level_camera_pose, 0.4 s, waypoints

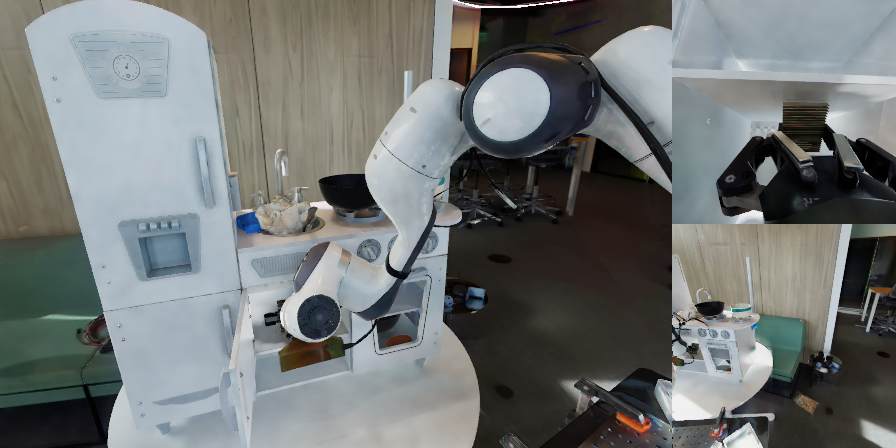R -130 478 742, -27 51 82, -95 0 -31, 60. Camera 518, -1 31 95, 100 3 0
R468619435473551582405500469060

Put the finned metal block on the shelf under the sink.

R467625434471554579406500465020
